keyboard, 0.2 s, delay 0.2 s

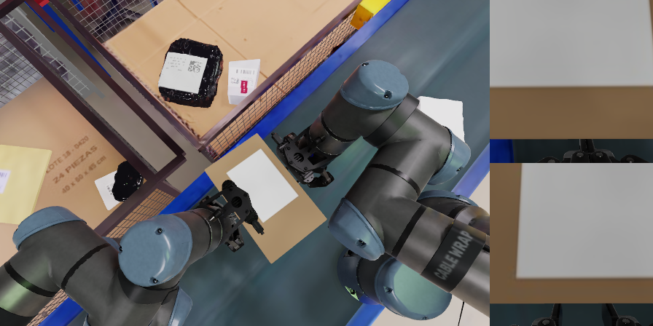R 103 607 145, -23 96 -18, -60 1 80, 39. L -45 607 40, 23 96 18, 60 0 -80, 0. Camera 1147, -2 96 28, 100 2 0

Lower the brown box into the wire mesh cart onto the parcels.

R> x1 L> x1
